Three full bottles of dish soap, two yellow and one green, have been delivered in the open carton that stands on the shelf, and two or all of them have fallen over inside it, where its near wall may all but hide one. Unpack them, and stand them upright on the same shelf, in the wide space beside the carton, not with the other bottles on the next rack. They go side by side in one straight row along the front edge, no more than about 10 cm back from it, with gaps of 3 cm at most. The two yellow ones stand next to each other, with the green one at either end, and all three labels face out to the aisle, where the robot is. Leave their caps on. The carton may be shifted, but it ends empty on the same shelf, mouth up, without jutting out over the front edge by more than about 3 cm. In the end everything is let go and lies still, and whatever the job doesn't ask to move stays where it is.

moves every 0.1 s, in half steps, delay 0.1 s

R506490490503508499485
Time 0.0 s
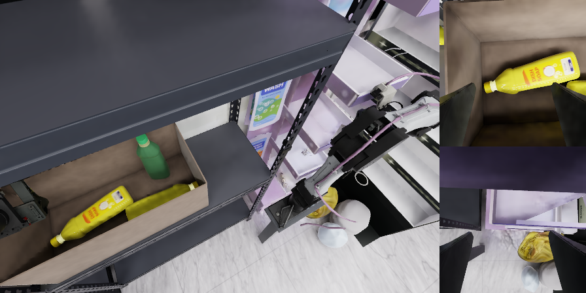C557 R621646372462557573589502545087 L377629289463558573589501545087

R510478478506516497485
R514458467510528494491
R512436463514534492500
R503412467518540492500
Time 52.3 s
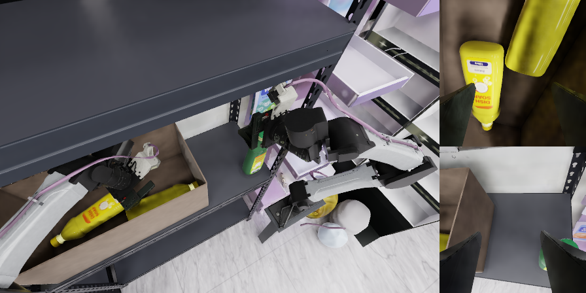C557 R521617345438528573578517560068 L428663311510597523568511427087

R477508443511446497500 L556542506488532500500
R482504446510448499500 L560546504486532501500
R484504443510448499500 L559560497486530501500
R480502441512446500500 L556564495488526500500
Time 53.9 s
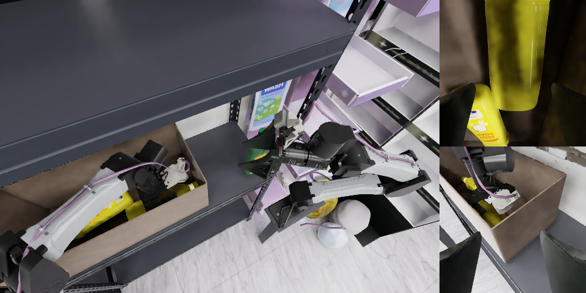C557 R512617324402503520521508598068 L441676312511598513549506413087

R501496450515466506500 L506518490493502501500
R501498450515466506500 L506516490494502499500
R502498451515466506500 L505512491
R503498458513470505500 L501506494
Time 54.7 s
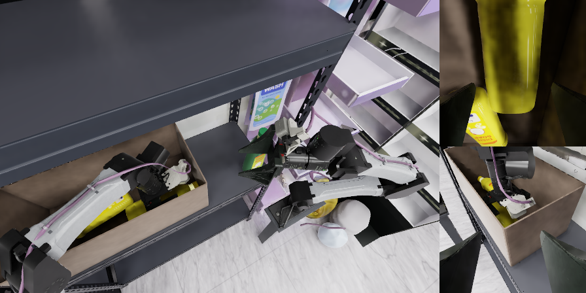C557 R511618319400498509509504600068 L441678311512599511549504413087

R506494473508482502500 L501504498
R506494473508482502500 L501504498
R506494473508482502500 L499504497
R506494473508482502500 L499504497
R505496475508484502500
R504496477506484501500
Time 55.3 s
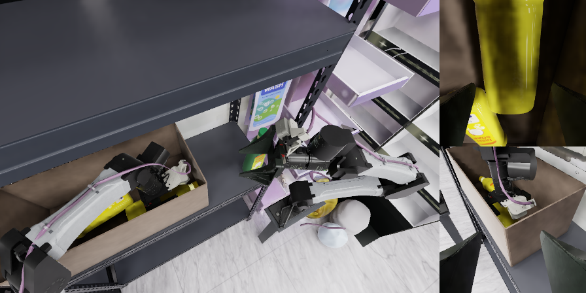C557 R511617318400498507507503600068 L441678310512599510549503413087

R505496480506486501500
R503496479506486501500
R503496479506486501500
R504496481504486500500
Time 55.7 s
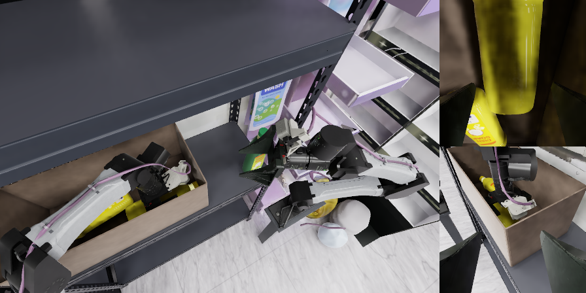C557 R511617318400498507507503600068 L441678310512599510549503413087

R504496481504486500500
R503496479504486500500
R503496479504486500500
R503496479504486500500
R504496481504488500500
R504496481504488500500
R504496481504488500500
R503496479504486500500
R503496479504486500500
R503496479504486500500
R505496480504486500500
R504496481504486500500 L504512505503502499500
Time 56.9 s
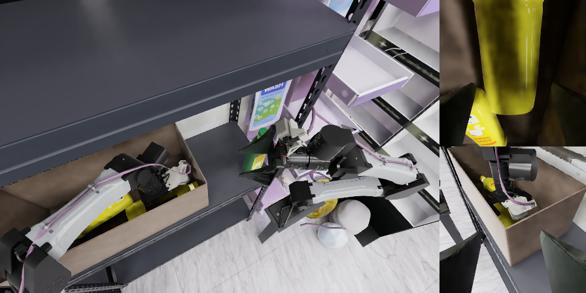C557 R511617318400498506506502600068 L441678310512599510549503413087

R504496481504488500500 L506526510504502500500
R504496484504490500500 L505542507
R503496486504490500500 L504548505502502501500
R503496486503490502500 L502544501
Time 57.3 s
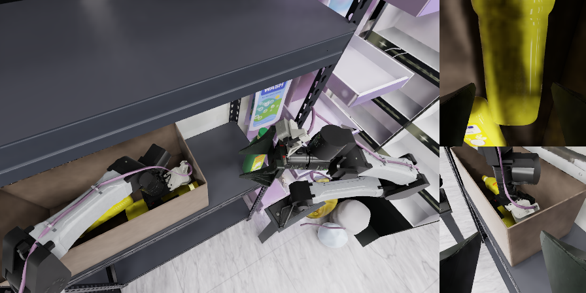C557 R511617317400498505505502600068 L443683313514598514548506412087

R503496486503490502500 L500542500
R503496486504490500500 L500538500
R503496486504490500500 L500536500
R503496486503492502500 L499532497
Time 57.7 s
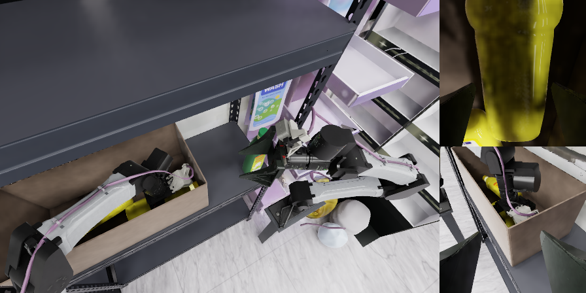C557 R511617317400498504504502600068 L443688313514598514548506412087

R503496486503492502500 L500528500
R504496489503492502500 L500526500
R504496489503492502500 L500526500
R504496489503492502500 L501528498
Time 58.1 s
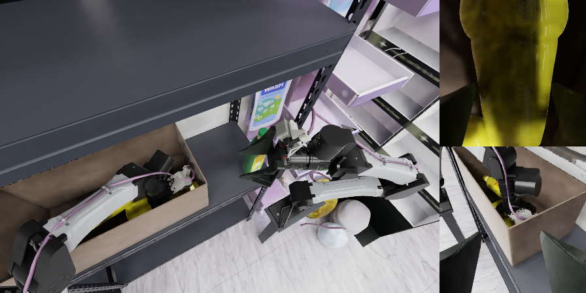C557 R511617317400498504504502600068 L443691313514598514548506412087

R504496489504492500500 L501524498
R504496489504492500500 L499518497
R502496488503492502500 L498512499
R502496488502492501500 L498510499
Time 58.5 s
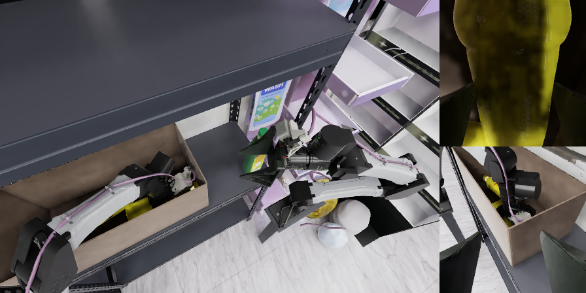C557 R511617317400498504504502600068 L443693313514598513548505412087

R504496489502492501500 L498510499
R504496489502492501500 L498510499
R502496488502492501500 L498510499
R502496488502492501500 L498510499
R504496489502492501500 L498508499
R504496489502492501500 L498504499
R502496488502492501500
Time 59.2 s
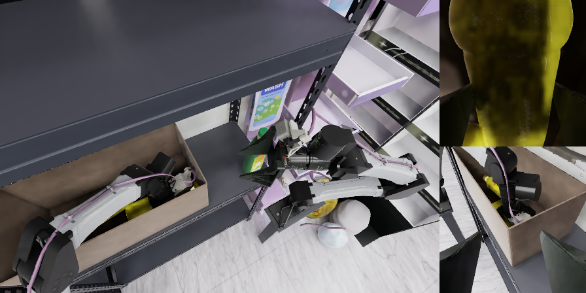C557 R511617317400498504504502600068 L443694313513598512547505412087

R502496488502492501500
R502496488502492501500
R502496488502492501500
R502496488502492501500
R504496489502492501500
R504496489502492501500
R502496488502492501500
R502496488502492501500
R502496488502492501500
R502496488502492501500
R502496488502492501500
R504496489502492501500
R504496489502492501500
R502496488502492501500
R502496488502492501500
R504496489502492501500 L500500500500500500460
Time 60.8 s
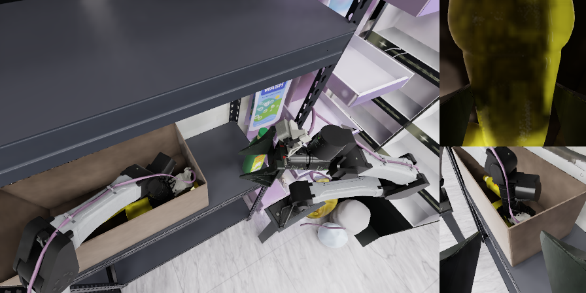C557 R511617317400498504504502600068 L443694313512598513547505412087

R504496489502492501500 L500500500500500500460
R502496488502492501500 L500500500500500500460
R502496488502492501500 L500500500500500500460
R502496488502492501500 L500500500500500500460
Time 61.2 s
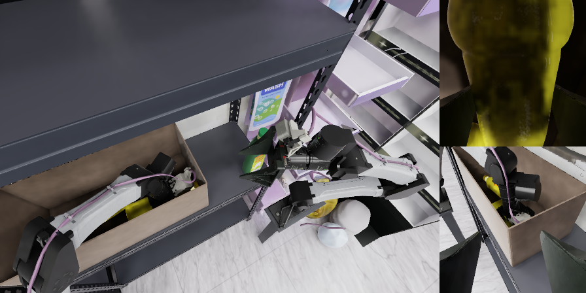C557 R511617317400498504504502600068 L443694313512598513547505412079

R502496488502492501500
R502496488502492501500
R502496488502492501500
R504496489502492501500
R504496489502492501500
R503496490502494501500
R503496490502494501500
R503496490502494501500
R503496490502494501500
R503496490502494501500
R503496490502494501500
R503496490502494501500
R503496490502494501500
R502496492502494501500
R504496493
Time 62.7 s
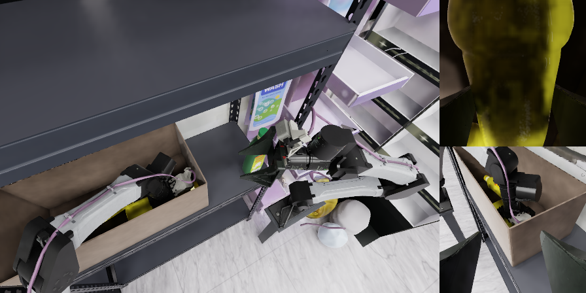C557 R511617316400498502502502600068 L443694313512598513547505412079

R503496495
R504496497
hold
hold
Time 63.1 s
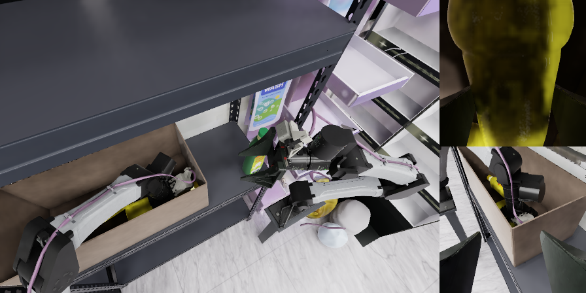C557 R511617315400498500500501600068 L443694313512598513547505412079

hold
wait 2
R502496501
R502496501
R501496503
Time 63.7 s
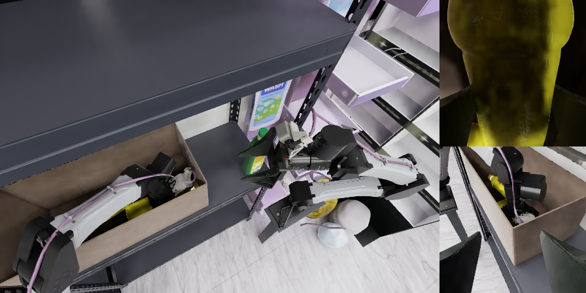C557 R512617315400498500500501600068 L443694313512598513547505412079

L504474509508500498490
L509448517516500493490
L508422518516500493490
L508396518518500492490
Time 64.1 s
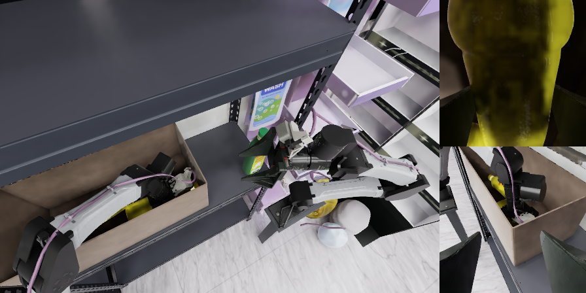C557 R512617315400498500500501600068 L443694313512598513547505412079

L507368520522500489490
L509342525527500485490
L515348538532500484490
L518360545536500481490
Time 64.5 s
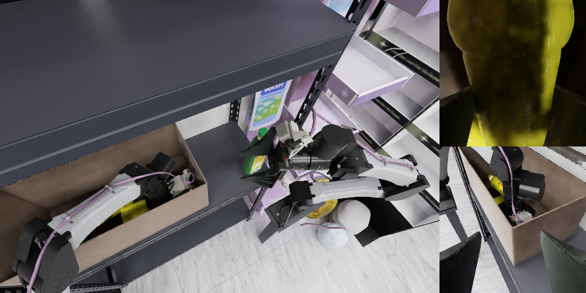C557 R512617316400498500500501600068 L441689310510599507547502412079

L499356543536498481490
L477346537530498483490
L482354536530498483490
L485356542536498481490
